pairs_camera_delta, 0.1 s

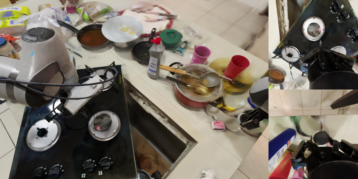R 485 132 742, -9 46 88, -74 57 -37, 70. L -213 70 662, 0 56 83, -59 67 -46, 4. Camera 748, 0 -55 -84

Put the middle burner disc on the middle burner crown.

R: position x=+0 y=+0 z=+0 grip=-13 | L: position x=+33 y=+14 z=-19 rotation rx=+0.6 ry=+0.2 rz=-0.1 grip=-4
